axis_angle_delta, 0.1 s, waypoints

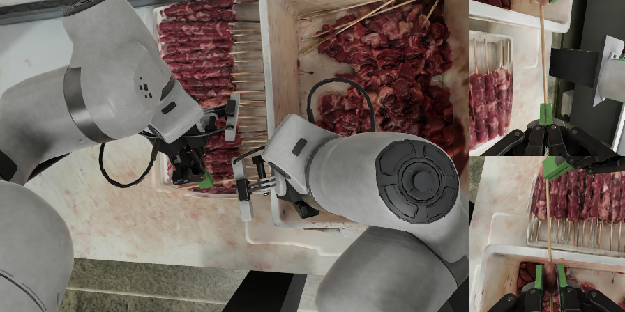R 387 114 210, -8 46 -88, 98 18 0, 20. L 373 254 211, -70 -13 -70, -69 -12 71, 3. Camera 462 9 859, -7 28 -96, -3 -96 -28

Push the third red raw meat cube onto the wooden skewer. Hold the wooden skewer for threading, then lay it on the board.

right position: 0.1 0.1 0.1; rotation: 0.16 -0.73 -0.67 1.0; gripper: 4.4
left position: 0.0 0.0 0.0; rotation: 0.08 -0.01 1.00 0.3; gripper: 0.0
